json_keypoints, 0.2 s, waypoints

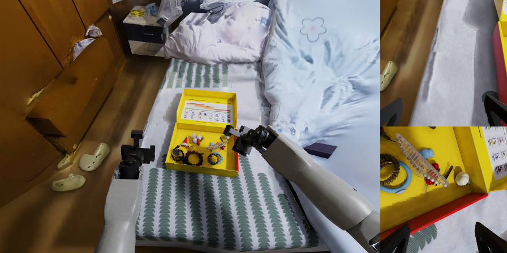R 622 -159 142, 47 21 -86, 82 -45 34, 70. L 596 277 156, 79 6 -61, -2 -99 -11, 89. Base. Camera 161 61 875, 60 -1 -80, -2 -100 -1
{"right": {"points": [565.7, -184.2, 244.7, 584.9, -138.9, 126.3, 659.3, -179.7, 157.2]}, "left": {"points": [501.0, 270.3, 228.2, 595.3, 222.7, 149.4, 597.2, 331.1, 161.7]}, "base": [0.0, 0.0, 0.000]}

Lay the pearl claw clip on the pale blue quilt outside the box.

{"right": {"points": [577.5, -167.3, 246.7, 586.3, -130.1, 125.0, 664.0, -155.2, 153.7]}, "base": [0.0, -0.1, 0.000]}
